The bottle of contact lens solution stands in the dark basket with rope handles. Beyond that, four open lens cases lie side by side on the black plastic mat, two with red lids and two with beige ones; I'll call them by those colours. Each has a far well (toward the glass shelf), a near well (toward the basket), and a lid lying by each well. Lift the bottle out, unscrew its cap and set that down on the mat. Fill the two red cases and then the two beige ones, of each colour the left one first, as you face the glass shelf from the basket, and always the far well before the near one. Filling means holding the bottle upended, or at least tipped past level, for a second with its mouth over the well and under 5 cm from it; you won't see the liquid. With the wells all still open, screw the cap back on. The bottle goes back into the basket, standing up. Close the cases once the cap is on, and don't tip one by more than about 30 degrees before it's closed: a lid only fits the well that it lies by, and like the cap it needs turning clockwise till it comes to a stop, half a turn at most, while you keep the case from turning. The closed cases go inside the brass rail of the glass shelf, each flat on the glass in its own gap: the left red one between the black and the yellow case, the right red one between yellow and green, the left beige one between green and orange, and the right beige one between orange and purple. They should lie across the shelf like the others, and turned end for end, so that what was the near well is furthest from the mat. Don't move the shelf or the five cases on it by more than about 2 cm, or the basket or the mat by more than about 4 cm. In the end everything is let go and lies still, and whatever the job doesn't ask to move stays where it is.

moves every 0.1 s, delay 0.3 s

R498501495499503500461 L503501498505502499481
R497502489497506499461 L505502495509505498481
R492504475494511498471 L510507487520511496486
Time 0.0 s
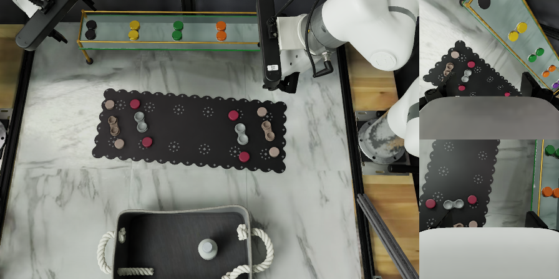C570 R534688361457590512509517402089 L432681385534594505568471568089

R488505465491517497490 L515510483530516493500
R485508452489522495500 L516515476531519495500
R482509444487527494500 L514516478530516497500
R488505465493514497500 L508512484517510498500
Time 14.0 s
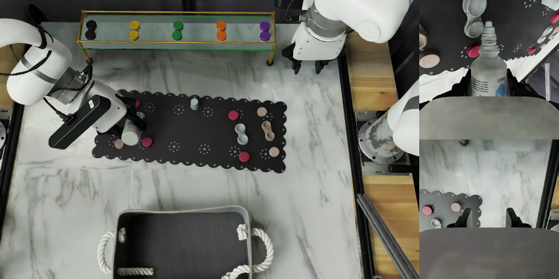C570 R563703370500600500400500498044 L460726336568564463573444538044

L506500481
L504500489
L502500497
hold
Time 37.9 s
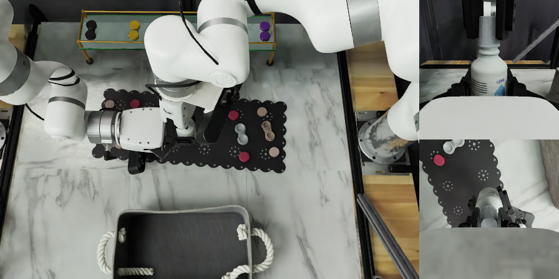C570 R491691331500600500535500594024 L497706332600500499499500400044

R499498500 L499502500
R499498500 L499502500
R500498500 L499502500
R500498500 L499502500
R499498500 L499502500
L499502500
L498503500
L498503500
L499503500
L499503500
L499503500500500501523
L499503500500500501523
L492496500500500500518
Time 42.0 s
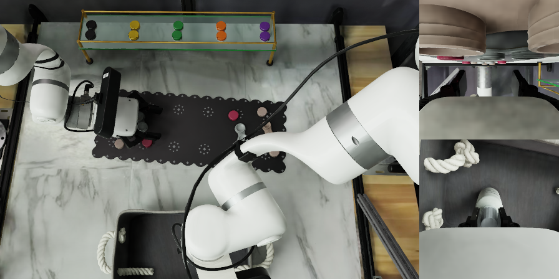C570 R504717266500600500597500525023 L473734347594534499501500600066

hold
R500500500500500500524
R500500500500500500524
R500500500500500500518
R500500500500500500505
R500494500
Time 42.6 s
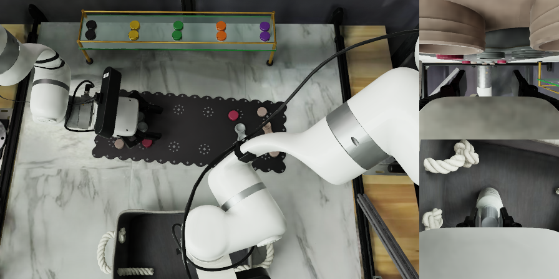C570 R504717266500600500597500525034 L474734347594534499501500600066

R500487500
R500476503
R501470507
R504478521
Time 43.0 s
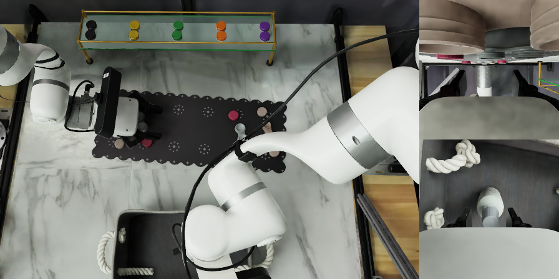C570 R504715266500600500597500525046 L474734347594534499501500600066

R508490534
R515500548
R517504556
R520513558
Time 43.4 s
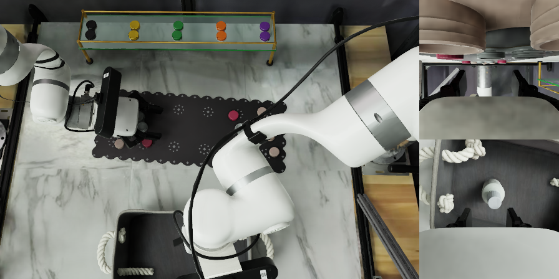C570 R506706272500600500597500525046 L474734347594534499501500600066

R521520556500502499500
R522529552500503499500
R521534548501503499500
R524539547501503498500
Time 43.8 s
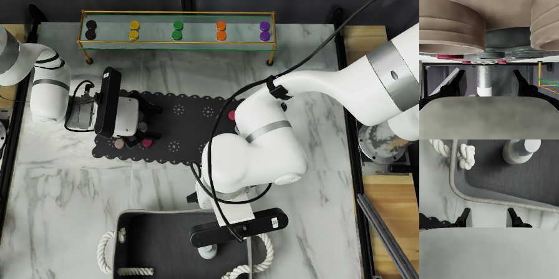C570 R512709294499600500597501525046 L474734347594534499501500600066

R522539545
R521536541500502499500
R520533537500503499500
R515524526
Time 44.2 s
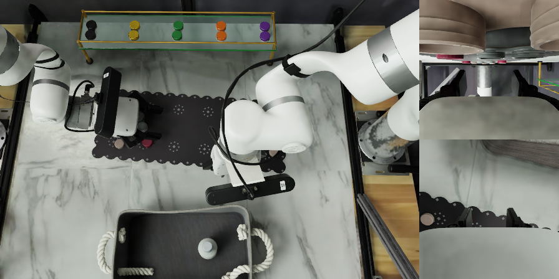C570 R519722314499600500597501522046 L474734347594534499501500600066

R510516516
R504507507
R503502502
hold
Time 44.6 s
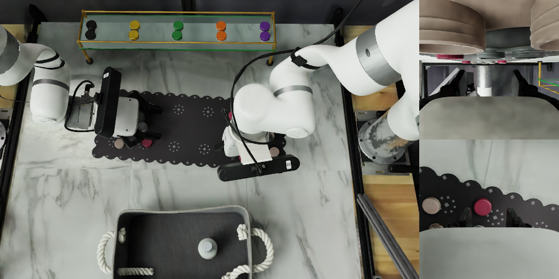C570 R525734327500600500598500520046 L474734347594534499501500600066

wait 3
R500501507
R500502513
R501504525
R501506535
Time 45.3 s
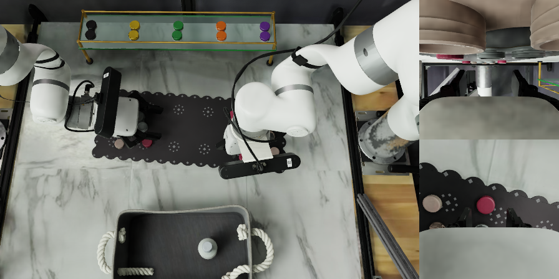C570 R526735328500600500598500520046 L474734347594534499501500600066

R501509529
R501511519
R501512508
R501513502
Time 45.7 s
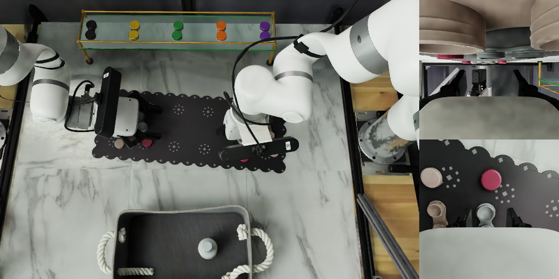C570 R526736339500600500598500520046 L474734347594534499501500600066

R501508500500500499472
R501503500500500499472
R499500500500500500480
R500500500500500500494
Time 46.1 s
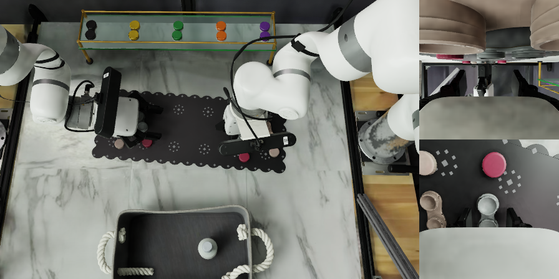C570 R526741342500600500598500520042 L474734347594534499501500600066

R500493500
R500486500
R493483501500495501500
R488483501500489501506
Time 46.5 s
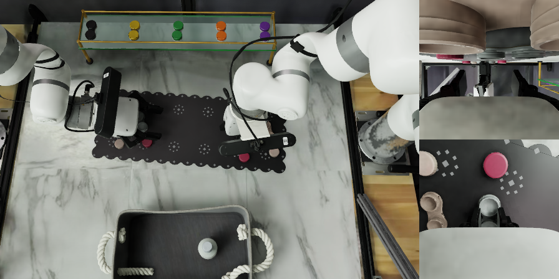C570 R526741342501600500598499520021 L474734347594534499501500600066

R478490503500478501500
R469496504500469501500
R461500505500461500500
R454500506500454500500
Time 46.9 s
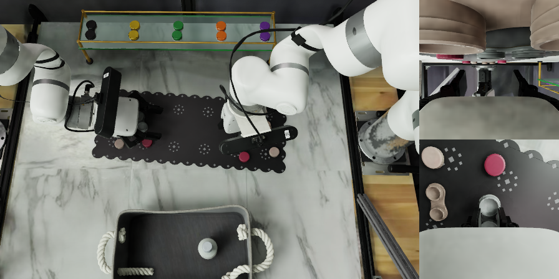C570 R523735342501600500594500534021 L474734347594534499501500600066

R452500506500453501500
R453500506500455501500
R461500505500464501500
R468500504500473501500
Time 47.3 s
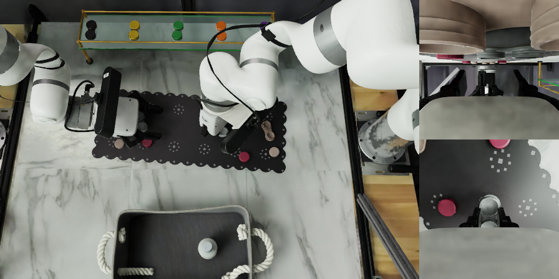C570 R510735344501600500562500579021 L474734347594534499501500600066

R481507503500483500500
R489514502500492500500
R496516501500497500500
R499514500
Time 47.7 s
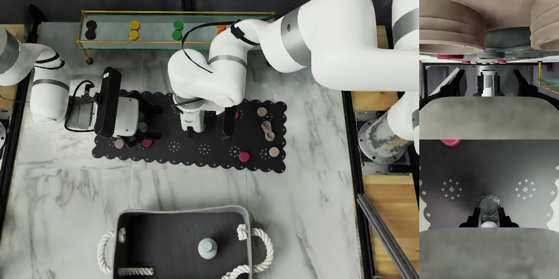C570 R493735346500600500506500600021 L474734347594534499501500600066

R501508500
R501503500
hold
hold
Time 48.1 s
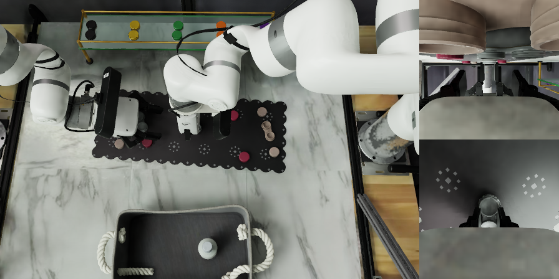C570 R491741346500600500501500600021 L474734347594534499501500600066

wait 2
R500500500500500500519
R500500500500500500519
R500492500500500500514
R500485500
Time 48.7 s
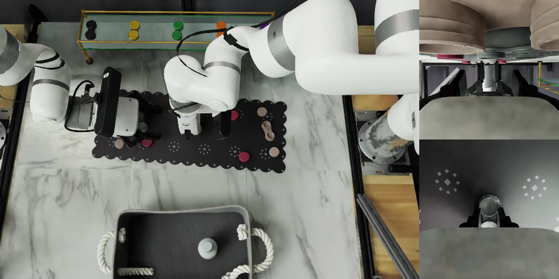C570 R491741346500600500501500600023 L474734347594534499501500600066

R507483497500495501500
R517486494500489500500
R534494488500480500500
R546499484500474500500
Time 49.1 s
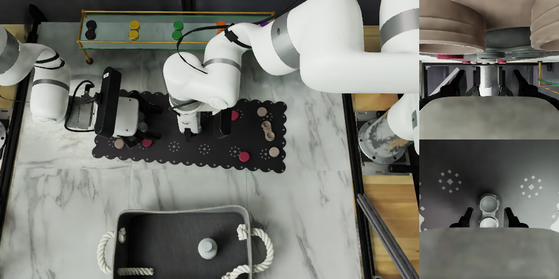C570 R492738346500600500500500600039 L474734347594534499501500600066

R559501480500470499500 L505501500500500500480
R563501479500466499500 L510502500500500500480
R558501481500470499500 L517505500500500500486
R550501484500475499500 L522506500
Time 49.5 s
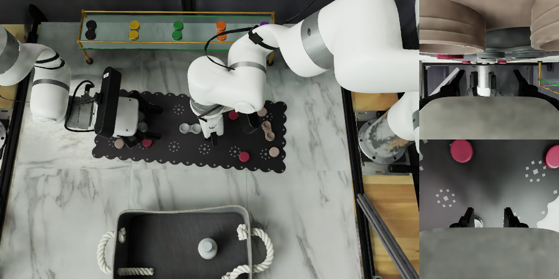C570 R503735342499600500473500596039 L474734347594534499501500600066

R533501489500483500500 L524506500
R521501493500491500500 L524505500
R510501497500496500500 L519504500
R503500499 L515503500
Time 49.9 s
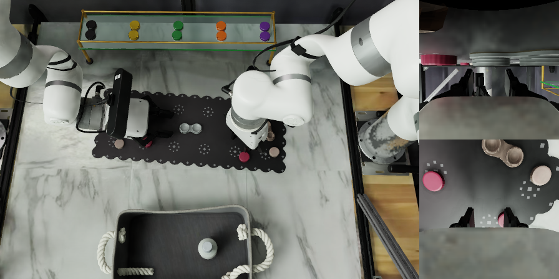C570 R527735333500600500431500572039 L481736347594534499501500600047

L507502501
L502501501
hold
hold
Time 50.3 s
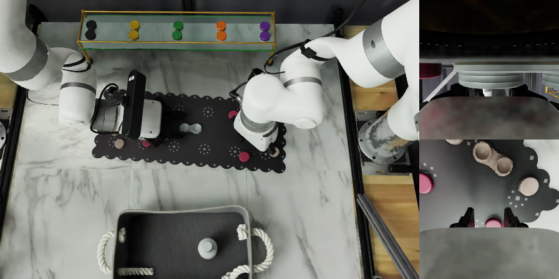C570 R531735332500600500427500568039 L488737347594534499502500600047

R498503495 L500501500
R496505490 L499501500
R495509489
R495513490
R498514495
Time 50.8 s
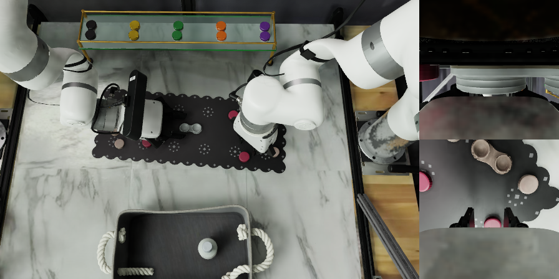C570 R531736331500600500427500568039 L489737347594534499502500600047

R500513498
R501507500500500499483
R501502500500500499483
R499500500500500500488
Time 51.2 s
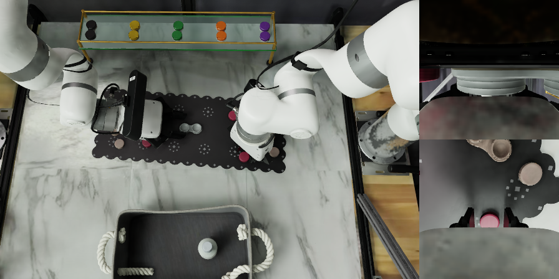C570 R529741328500600500427500568039 L488737347594534499501500600047

R499500500500500500495
R499493500
R499487500
R490484505500500501506
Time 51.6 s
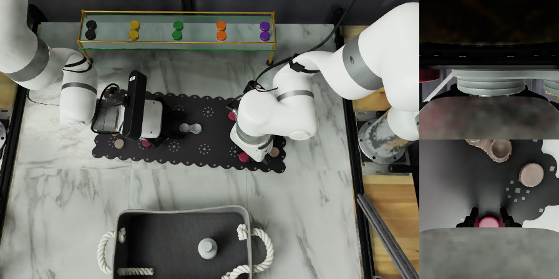C570 R529742328501600500427501568027 L488737347594534499501500600047

R482485510
R467491520
R455497527500501501500
R450500531
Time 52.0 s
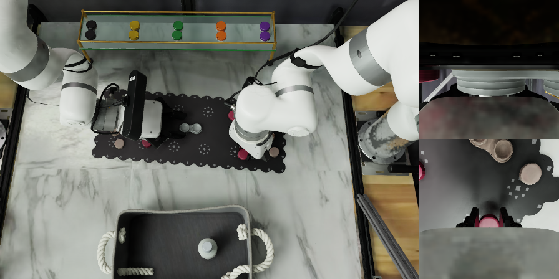C570 R528737329501600500426501568027 L488737347594534499501500600047

R447499532500502501500
R454499527
R462500523
R478505513
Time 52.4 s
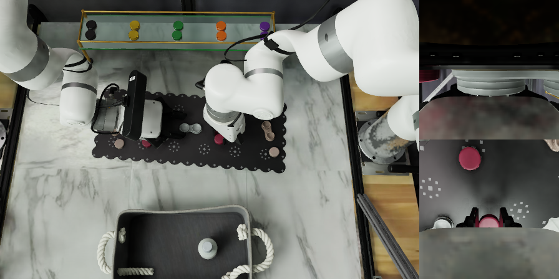C570 R510736340501600500427501568027 L488737347594534499501500600047

R489508506
R497506502
R499502501
hold
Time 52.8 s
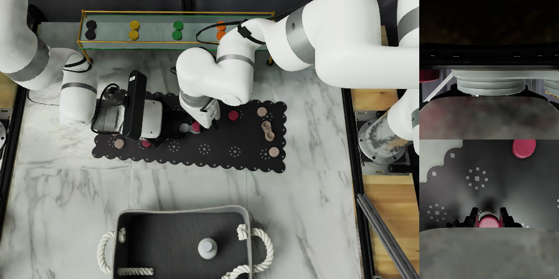C570 R498737347500600500428500569027 L488737347594534499501500600047

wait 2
R499502501
R499505500
R500505500
R501504500
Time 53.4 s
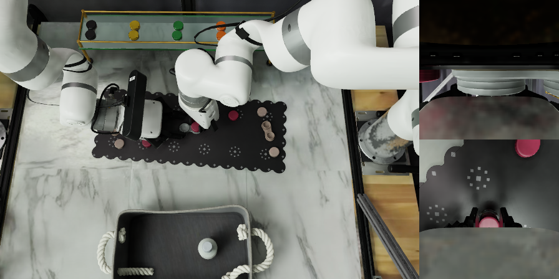C570 R497738348500600500428500569027 L488737347594534499501500600047

R501503500 L500500500500500500470
R501503500 L500499499500500500470
R500502500 L500499500500500500479
R500502500 L500500500500500501494
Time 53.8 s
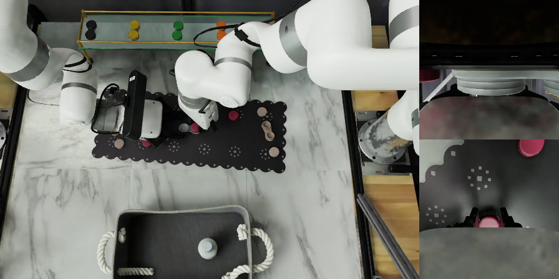C570 R497740348500600500428500569027 L488737347594534499501500600043

R501502499500509500500 L500501500500500501494
R502502499500518499500 L501500500500500500494
R502501498500524499500 L500500500500500500504
R501501497500529500500
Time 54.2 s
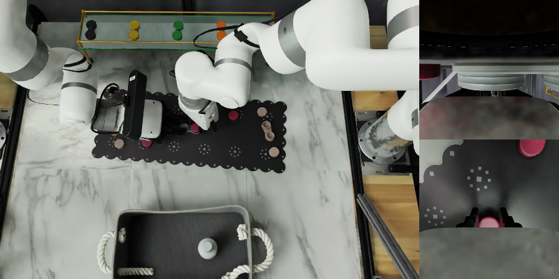C570 R497741348500600500430500571027 L488737347594534499501500600023

R502500496500533500500
R502500496500537500500
R501500496500539500500
R500500496500541500500
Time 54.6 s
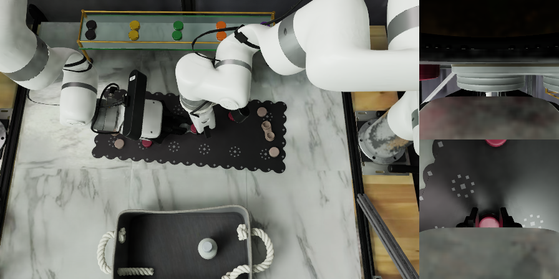C570 R497741347500600500458500591027 L488737347594534499501500600023

R500500496500539500500
R500500496500537500500
R499501497500534500500
R499501497500530500500
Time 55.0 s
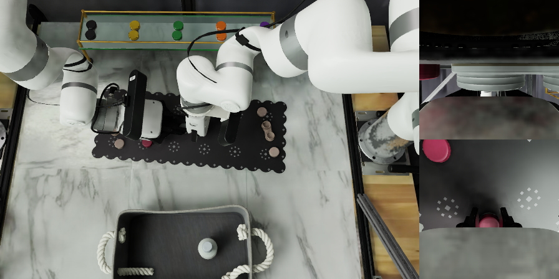C570 R498741345500600500527500596027 L488737347594534499501500600023

R499500498500525500500
R499500499500520500500
R499500499500510500500
hold
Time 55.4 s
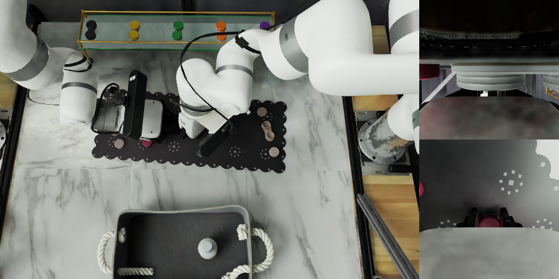C570 R497741344500600500570500571028 L488737347594534499501500600023

hold
hold
R500500500500500499514
R500500500500500499508
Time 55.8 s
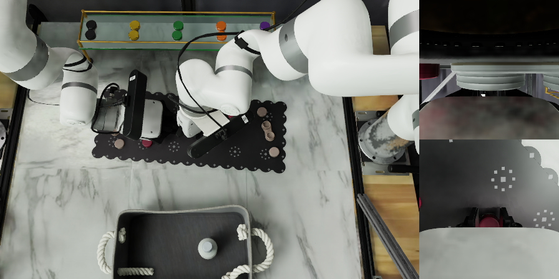C570 R497741344500600500579500562028 L488737347594534499501500600023

R501500501500488500500
R501499502500476500500
R502499503500467500500
R503500503500459500500
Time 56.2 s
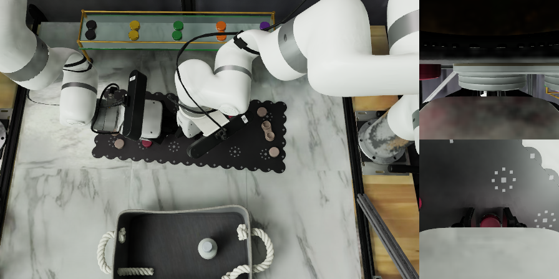C570 R497741344500600500576500565036 L488737347594535499501500600023

R503500504500453500500
R502500505500451499500
R500500505500454499500
R499500505500458500500
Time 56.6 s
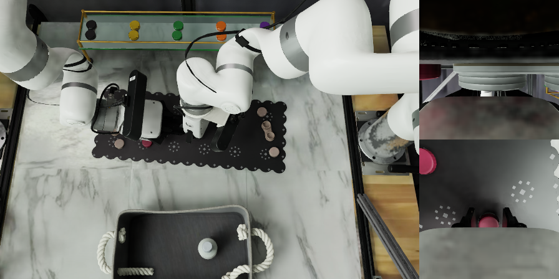C570 R498741345500600500528500596036 L488737347594535499501500600023

R500500504500466500500
R500500503500473499500
R500500502500486499488
R499499501500497500488
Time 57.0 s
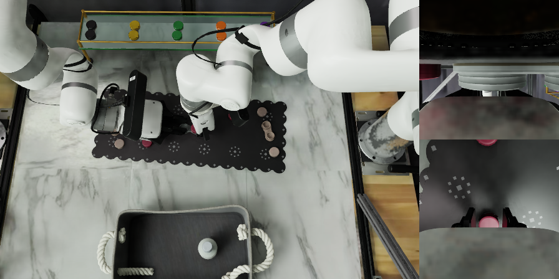C570 R498741347500600500460500592036 L488737347594535499501500600023

R500500500500500500491
hold
R501501499500512500500
R502502498500524500500
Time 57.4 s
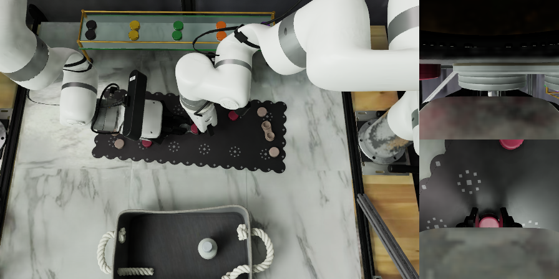C570 R497741347500600500444500583028 L488737347594534499501500600023

R502501497500533500506
R501501496500541499500
R500500496500547500490
R499500496500549500490
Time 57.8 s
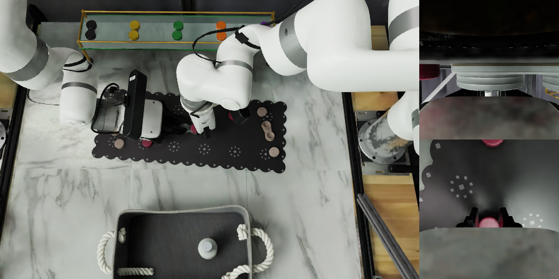C570 R498741347500600500468500595028 L488737347594535499501500600023

R499500497500546500504
R498500498500544500500 L500500497
R498500499500536500500 L500500496
R498500500500527500500 L500500496
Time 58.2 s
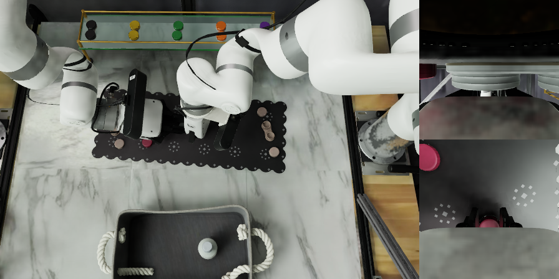C570 R498741344500600500539500592028 L488737348594534500501500600023

R499500501500514500500 L500501497
R500500502 L500501497
R500500502 L500501497
R500500502 L499500497
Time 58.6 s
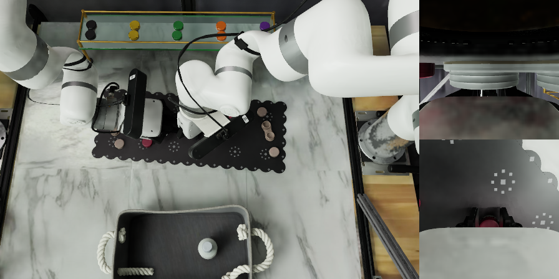C570 R497741343500600500578500563028 L488737348594534500500500600023

R500500502 L499500497
R500500502 L500500497
R500500502 L500501497
R500500502 L500501497
R500500502 L500500497
R500500502 L499500497
R500500502 L499500497
R500500502 L500500497
R500500502 L500501497
R500500502 L500500497500501500524
R500500502 L500500497500501500524
R500500502 L493498498500500500517
L486497500
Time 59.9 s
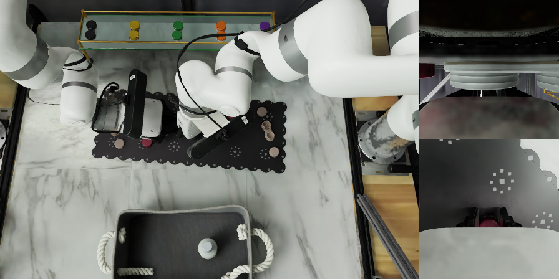C570 R497741343500600500579500562028 L488737347594534499501500600026

R501496500500496500500 L469493500
R501492500500491500500 L455490501
R499492502500480500500 L448490502
R499495503500470500500 L448490502
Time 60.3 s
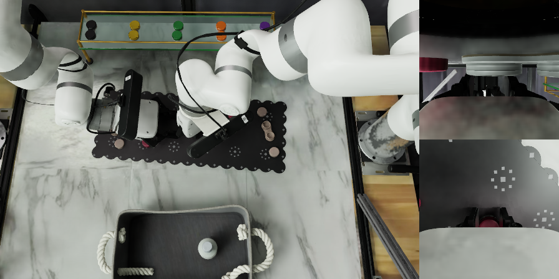C570 R497741344500600500578500563028 L484736346594534499501500600046

R499497504500461500500 L462493502
R498498504500454500500 L476496501
R498498505500452500500 L489498501
R498498505500451500500 L496500501
